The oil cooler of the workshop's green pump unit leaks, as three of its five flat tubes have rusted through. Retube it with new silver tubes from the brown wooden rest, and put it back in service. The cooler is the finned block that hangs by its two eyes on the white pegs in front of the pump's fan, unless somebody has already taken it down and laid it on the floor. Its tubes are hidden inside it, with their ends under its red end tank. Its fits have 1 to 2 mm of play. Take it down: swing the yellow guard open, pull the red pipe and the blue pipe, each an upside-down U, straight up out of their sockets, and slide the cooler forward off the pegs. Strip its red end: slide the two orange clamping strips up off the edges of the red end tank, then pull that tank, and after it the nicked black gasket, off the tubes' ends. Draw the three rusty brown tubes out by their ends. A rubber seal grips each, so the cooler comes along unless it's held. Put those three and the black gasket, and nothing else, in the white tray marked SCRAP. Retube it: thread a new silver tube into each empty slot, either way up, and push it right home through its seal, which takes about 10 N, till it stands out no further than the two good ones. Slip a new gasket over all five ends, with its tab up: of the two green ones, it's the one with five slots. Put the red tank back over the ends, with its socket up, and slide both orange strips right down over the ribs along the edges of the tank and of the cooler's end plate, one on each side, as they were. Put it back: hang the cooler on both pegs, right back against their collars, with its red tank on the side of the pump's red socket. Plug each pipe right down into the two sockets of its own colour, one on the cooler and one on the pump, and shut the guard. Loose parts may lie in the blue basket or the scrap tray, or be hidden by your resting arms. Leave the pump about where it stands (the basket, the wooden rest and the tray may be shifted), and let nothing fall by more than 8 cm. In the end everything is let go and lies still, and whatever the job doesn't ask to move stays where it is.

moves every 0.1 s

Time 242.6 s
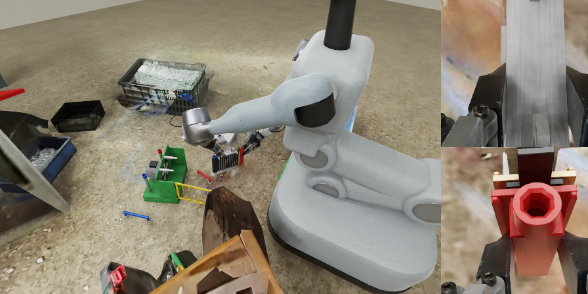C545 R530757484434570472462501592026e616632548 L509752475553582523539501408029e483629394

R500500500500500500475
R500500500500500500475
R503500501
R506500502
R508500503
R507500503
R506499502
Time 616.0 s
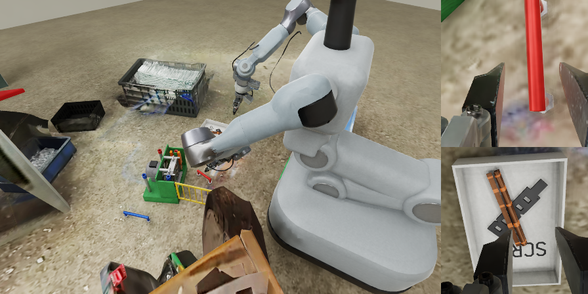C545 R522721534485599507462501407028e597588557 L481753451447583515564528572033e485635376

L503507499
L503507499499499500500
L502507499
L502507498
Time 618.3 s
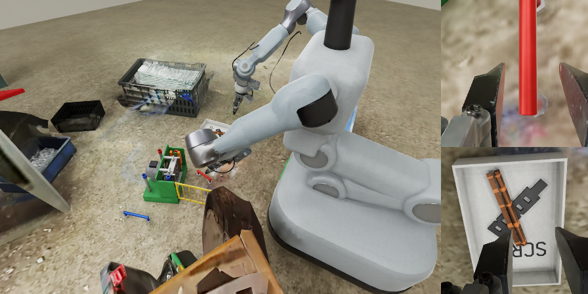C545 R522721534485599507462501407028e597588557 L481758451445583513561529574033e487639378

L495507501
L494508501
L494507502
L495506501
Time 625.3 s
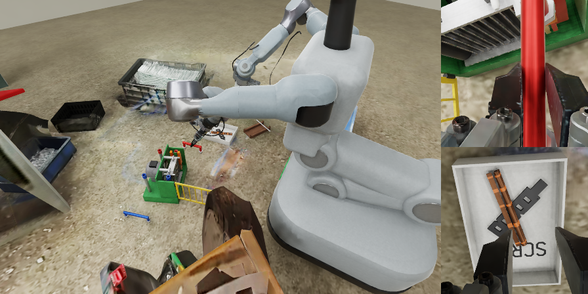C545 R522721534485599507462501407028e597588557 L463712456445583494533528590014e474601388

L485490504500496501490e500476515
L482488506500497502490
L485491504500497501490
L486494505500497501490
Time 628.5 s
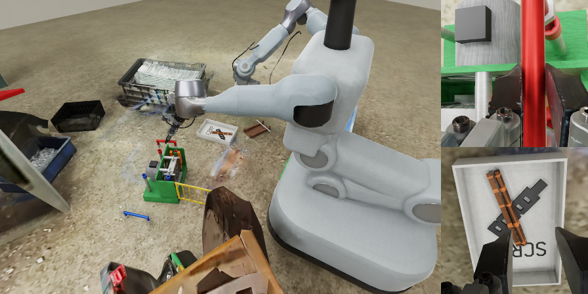C545 R522721534485599507462501407028e597588557 L429715465447583479508529595014e478607401

L498504500
L498504501
L499505501
L499505501
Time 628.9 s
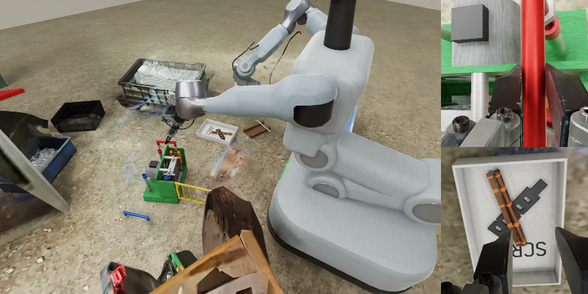C545 R522721534485599507462501407028e597588557 L429717465448583479508529595014e478608401

L499505500
L499503500
L499503500
L498503501
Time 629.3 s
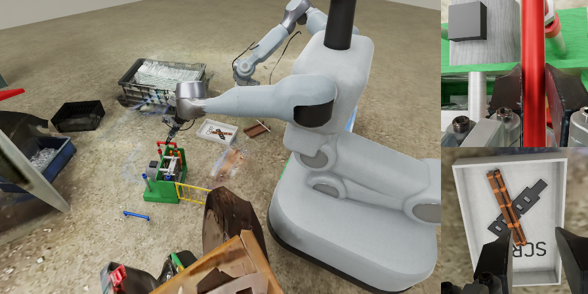C545 R522721534485599507462501407028e597588557 L429718465448583479508529595014e478609402

L499503501
hold
hold
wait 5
L499501499501499500490
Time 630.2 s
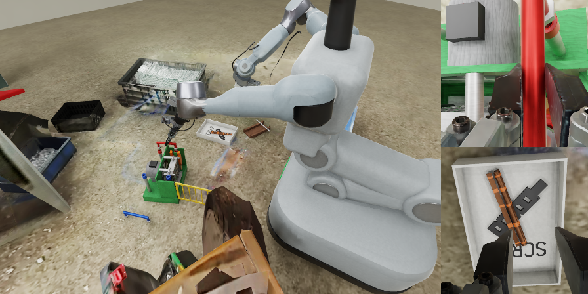C545 R522721534485599507462501407028e597588557 L429719465447582479508529595014e479610402

L499502499
L499504498
L499504498
L500504499
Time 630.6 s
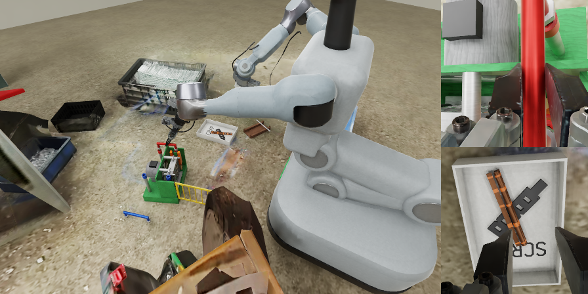C545 R522721534485599507462501407028e597588557 L428720465447583480507528596014e479610402

L500504499
L500503500
hold
hold
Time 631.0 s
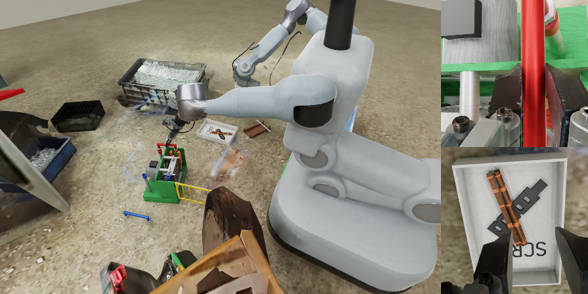C545 R522721534485599507462501407028e597588557 L428721465447583480507528596014e479611402

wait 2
L500502500
L500504500
L500505499
L500503499
L500503500
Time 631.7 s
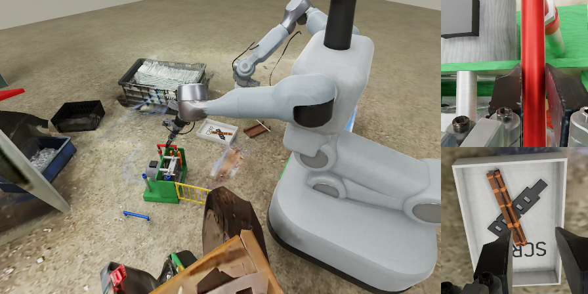C545 R522721534485599507462501407028e597588557 L428723465447583480507528596014e479612402

L500504500
L500505500
L500503499
L500502499e500505496
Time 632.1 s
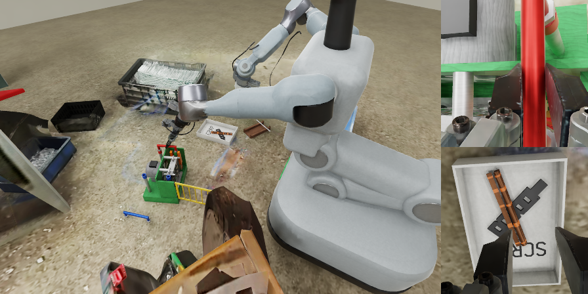C545 R522721534485599507462501407028e597588557 L428724465447583480507528596014e479613403

L501502499e500505496
L501502500
L501502499
L501502499
L501502499
L501502499
L501502499
L501502499
L501502499
L501502499
L501502499
L501502499
L501501499
L501500499
L501500499500500499517
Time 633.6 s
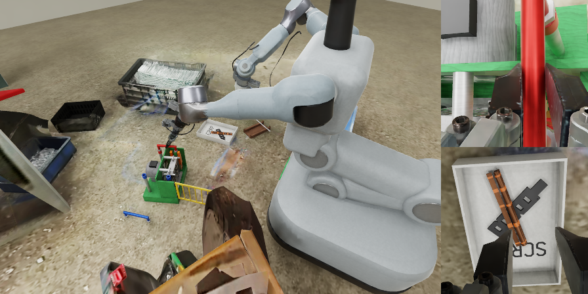C545 R522721534485599507462501407028e597588557 L428724465447582480507528596015e480614402

L501500499500500499517
L500500499500500499515
L500500500501500499505
hold
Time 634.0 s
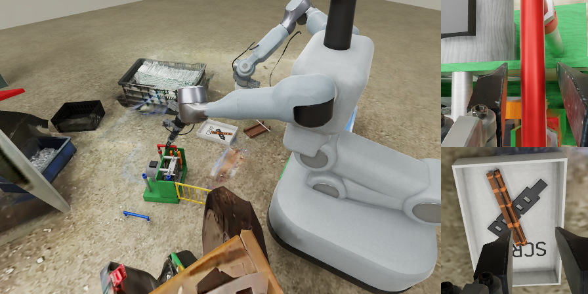C545 R522721534485599507462501407028e597588557 L428724465448583480507528596030e479614402

hold
hold
L504495500
L507490501
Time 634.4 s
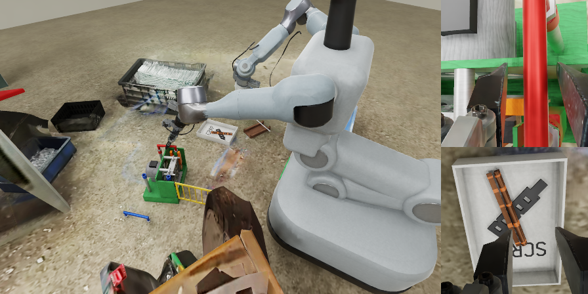C545 R522721534485599507462501407028e597588557 L429723465448583480507527596030e479613401

L508486501
L509486502
L508487501
L508487501
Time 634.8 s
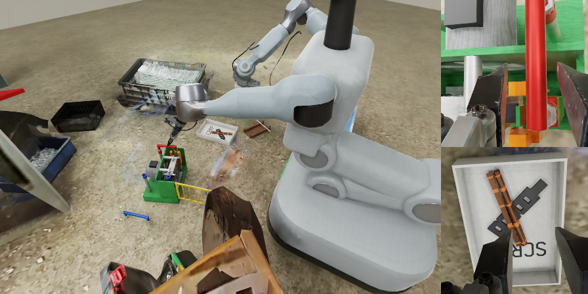C545 R522721534485599507462501407028e597588557 L432718465448583480507527596030e478610400

L507489500
L507490497500500501500
L507490493
L507490491499501501500
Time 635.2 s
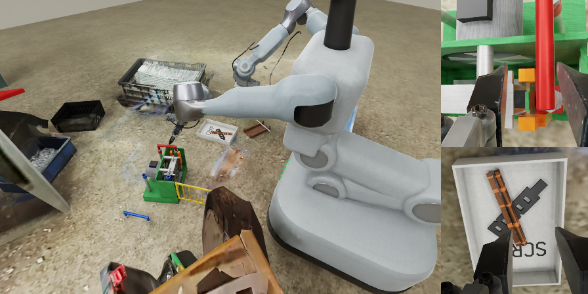C545 R522721534485599507462501407028e597588557 L435714464447583480507527596030e477607397

L507489491e496485494
L508490491500502501500e496484494
L506489491
L508491490
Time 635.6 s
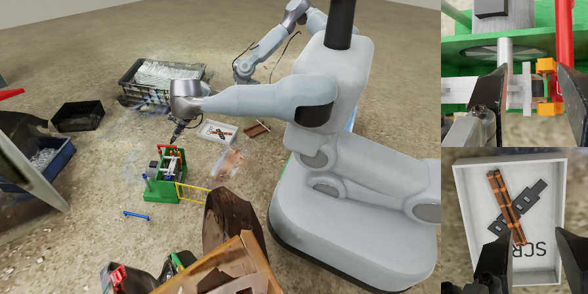C545 R522721534485599507462501407028e597588557 L438710460446582481508527596030e475602394

L508490492499501501500
L505493489
L503496487500501501500e498486493
L501498484500501501500e498484493
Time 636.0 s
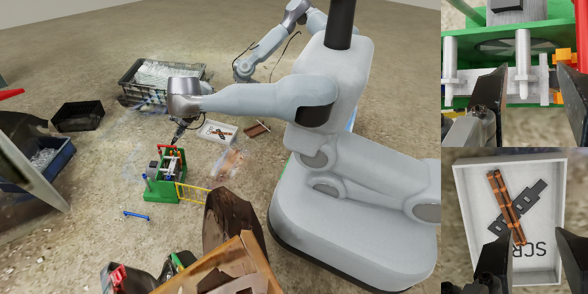C545 R522721534485599507462501407028e597588557 L440707456445582482509527596030e475599391

L502496485499502502500
L503497484
L503498484
L502497484500501501500
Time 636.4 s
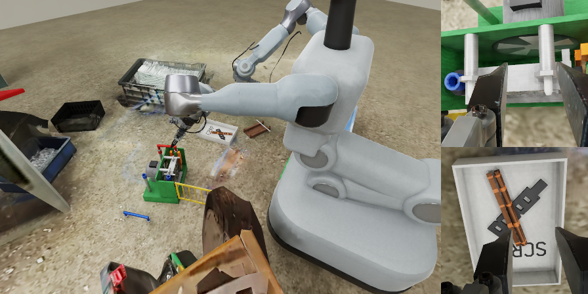C545 R522721534485599507462501407028e597588557 L440706450444581482510528596030e474595387

L502498487e499487495
L501501488500502501500e500487498
L497502488
L497505485
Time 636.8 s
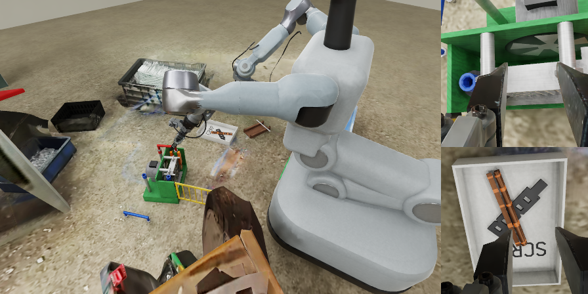C545 R522721534485599507462501407028e597588557 L440707446442580483511528595030e474592385

L497505485499501501500
L498505485
L499505485
L497505485500501501500e500493496
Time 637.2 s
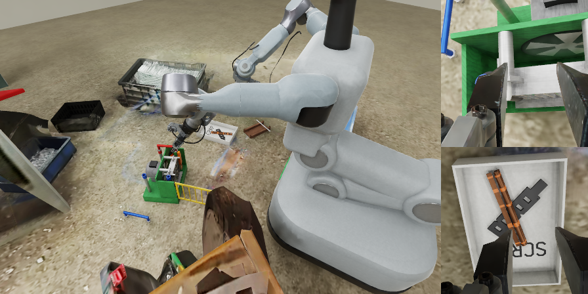C545 R522721534485599507462501407028e597588557 L439709439441579484512528595030e473592380

L497505486e500492498
L497505486
L497506486499501501500
L496506486
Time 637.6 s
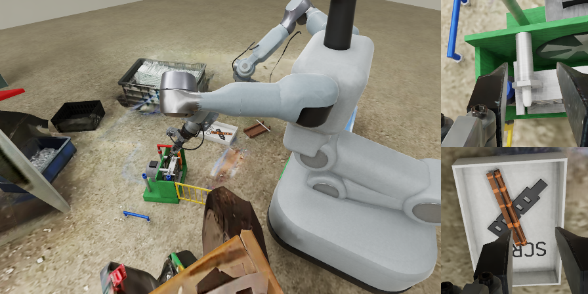C545 R522721534485599507462501407028e597588557 L437711434440578484512529595030e473590378

L497507486
L497508486500500501500
L497508485
L498509485499501500500
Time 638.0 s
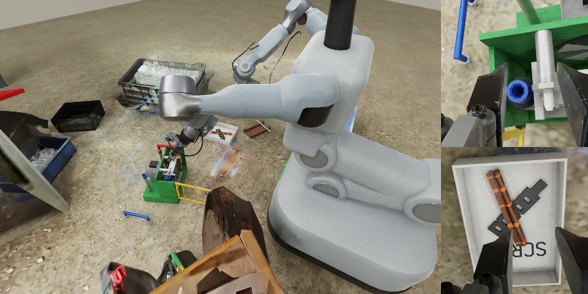C545 R522721534485599507462501407028e597588557 L436713430439578484512529595030e473591376

L497507486
L498508486500501501500
L498508486
L499509485e500500495
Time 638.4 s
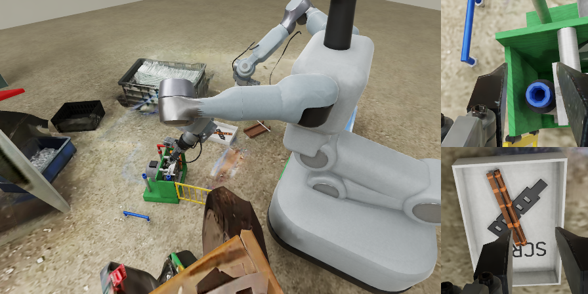C545 R522721534485599507462501407028e597588557 L434716424438577485513529595030e474592372

L497507486499501500500
L495506486
L495506486500501501500
L496507486
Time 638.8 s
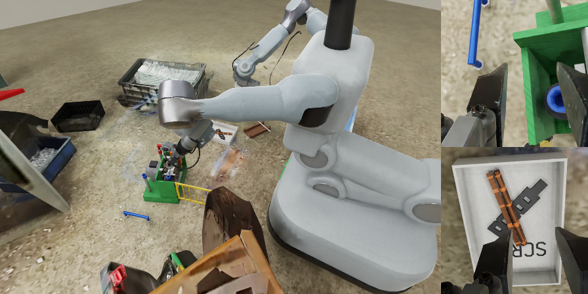C545 R522721534485599507462501407028e597588557 L432718419437576486514529595030e474592370

L498508485
L498508487499501501500
L496508486
L496509485
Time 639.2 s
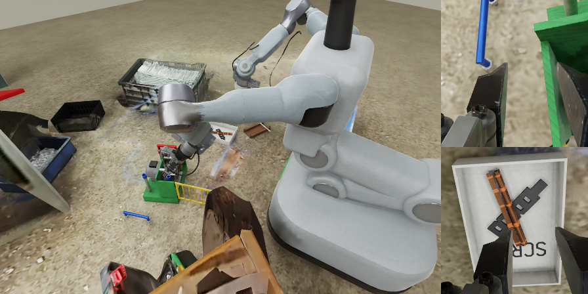C545 R522721534485599507462501407028e597588557 L432721415436576487515529594030e474593367

L494508485
L494508486500500501500
L495508485500501502500
L495508485
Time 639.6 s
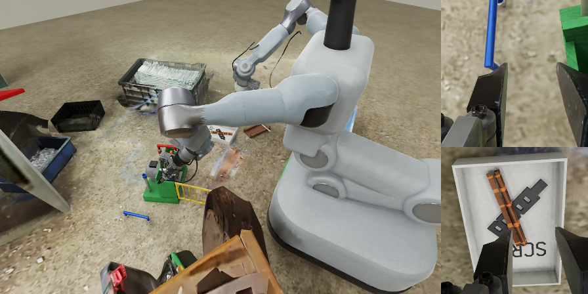C545 R522721534485599507462501407028e597588557 L429724410435575488516529594030e474594364

L496508485
L494508487
L493510487499501501500
L493510487
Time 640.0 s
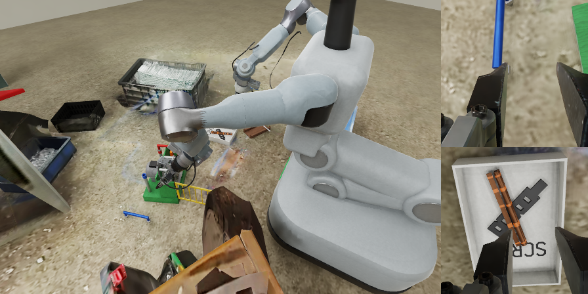C545 R522721534485599507462501407028e597588557 L427727406434574488517530594030e475595362

L494510486
L493509488500500501500
L492510488
L493510487499501501500
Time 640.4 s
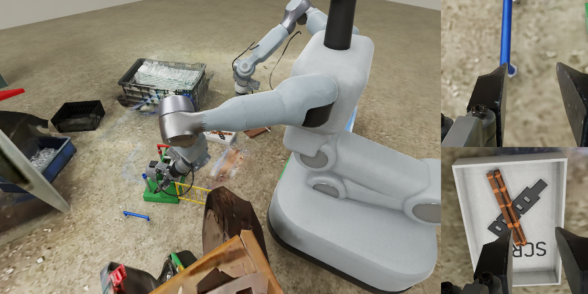C545 R522721534485599507462501407028e597588557 L425731402433574489517530594030e475598361

L493509487
L493510489499500501500
L491511491
L491512492500501502500
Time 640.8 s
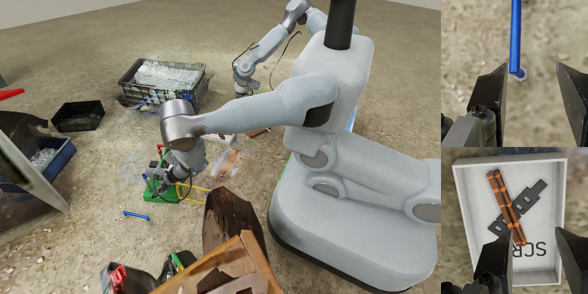C545 R522721534485599507462501407028e597588557 L422735398432573489518530594030e476600361

L491512493
L493513492
L491512493499501501500
L491512493
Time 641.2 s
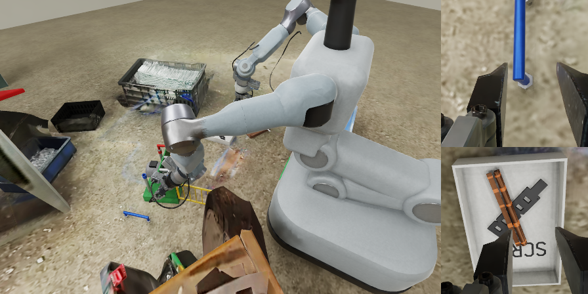C545 R522721534485599507462501407028e597588557 L419739396431572490518530594030e476603361

L492511493
L492511494499500501500
L491512497
L491512498500501501500
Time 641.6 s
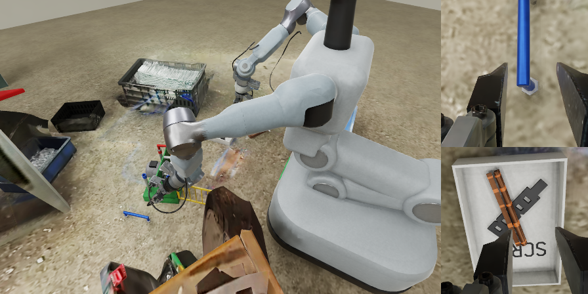C545 R522721534485599507462501407028e597588557 L416744394430571490519531593030e476608363

L490512497
L491512496500501501500
L491512497
L491511497499500501500
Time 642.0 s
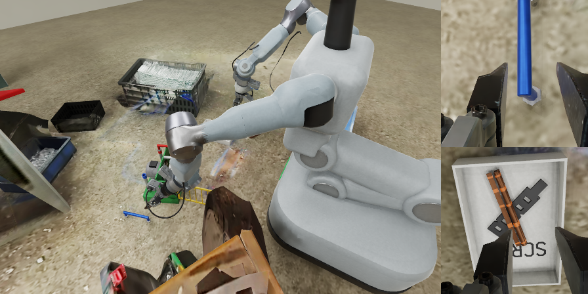C545 R522721534485599507462501407028e597588557 L413748393430571492520531593030e477611364

L491511498
L494507499500501501500
L494506497
L494507498
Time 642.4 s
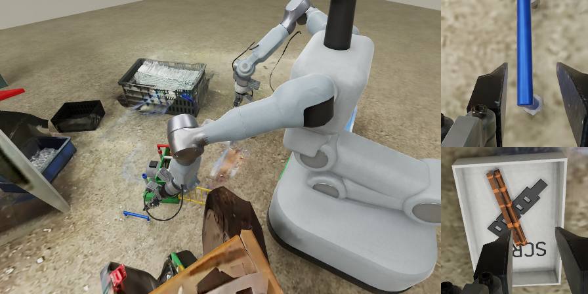C545 R522721534485599507462501407028e597588557 L410752393429570492520531593030e477615365

L494507498
L494506499
L494506498
L495506499
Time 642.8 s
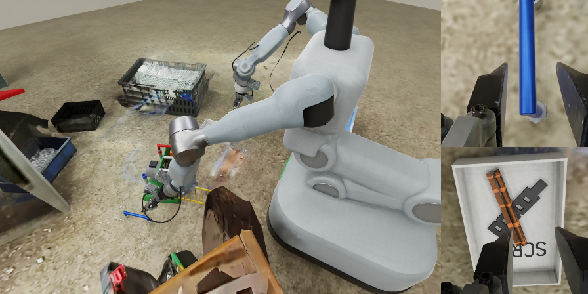C545 R522721534485599507462501407028e597588557 L407754392429570492520531593030e478617366

L496505500
L496505499
L496504499
L497504499
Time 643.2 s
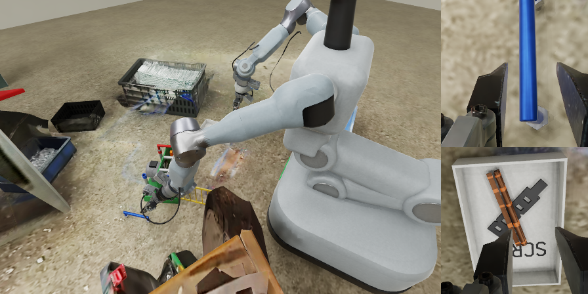C545 R522721534485599507462501407028e597588557 L406756392429570492520531593030e478619367

L497504500
L497504499
L497504499
L497504499
